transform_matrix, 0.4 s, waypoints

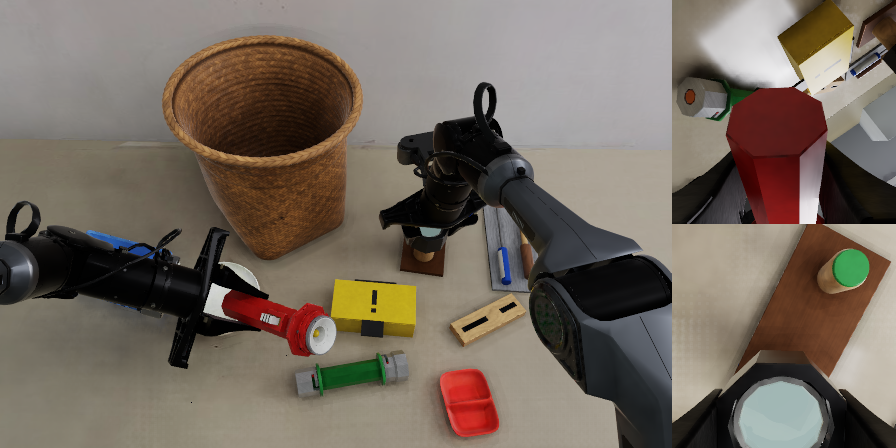R 499 -152 70, 20 6 -98, 28 -96 -1, 56. L 334 81 116, 7 -83 -55, 83 -26 49, 34. Camera -15 -27 723, 63 1 -78, 2 -100 0
right matrix: 0.940 0.279 0.198 0.499 0.272 -0.960 0.063 -0.152 0.208 -0.005 -0.978 0.070; gripper: 0.056
left matrix: 0.553 0.830 0.068 0.334 0.490 -0.259 -0.832 0.081 -0.674 0.493 -0.550 0.116; gripper: 0.034

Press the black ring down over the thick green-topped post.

right matrix: 0.940 0.278 0.197 0.499 0.271 -0.960 0.062 -0.153 0.207 -0.005 -0.978 0.065; gripper: 0.015
left matrix: 0.554 0.830 0.066 0.334 0.490 -0.260 -0.832 0.081 -0.673 0.493 -0.551 0.116; gripper: 0.000
